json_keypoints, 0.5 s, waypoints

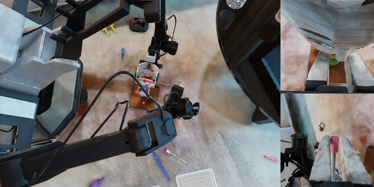R 476 -8 200, 45 73 -51, -12 -52 -85, 13. L 331 61 148, -22 -90 -38, -97 24 0, 24. Camera 298 -308 987, 0 33 -94, 100 0 0
{"right": {"points": [421.2, -96.0, 261.3, 477.6, 0.0, 213.7, 473.7, -16.8, 186.2]}, "left": {"points": [357.1, 169.4, 192.6, 309.3, 66.6, 147.7, 351.9, 56.2, 147.5]}}

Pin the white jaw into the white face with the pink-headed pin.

{"right": {"points": [405.6, -92.7, 260.8, 461.0, 0.1, 207.7, 458.6, -10.3, 190.8]}, "left": {"points": [357.3, 169.8, 191.8, 321.2, 64.0, 147.2, 340.7, 59.3, 147.1]}}
